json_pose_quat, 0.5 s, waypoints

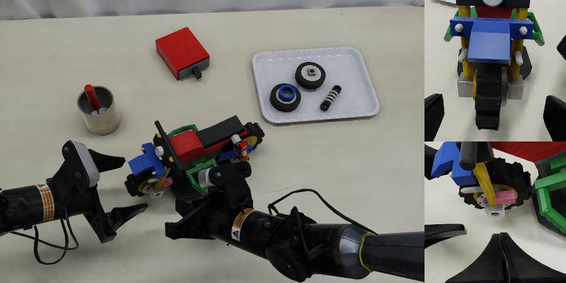R 213 34 107, 47 65 -60, 40 -76 -51, 0. L 255 130 96, 39 -76 -52, -89 -45 -1, 89. Camera -6 20 737, 47 -5 -88, -4 -100 4
{"right": {"position": [0.213, 0.034, 0.107], "rotation": [0.328, -0.888, -0.111, -0.304], "gripper": 0.000}, "left": {"position": [0.255, 0.130, 0.096], "rotation": [0.255, 0.741, -0.459, 0.419], "gripper": 0.089}}

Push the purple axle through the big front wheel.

{"right": {"position": [0.211, 0.064, 0.085], "rotation": [0.329, -0.887, -0.111, -0.306], "gripper": 0.014}, "left": {"position": [0.260, 0.127, 0.095], "rotation": [0.255, 0.737, -0.462, 0.422], "gripper": 0.000}}
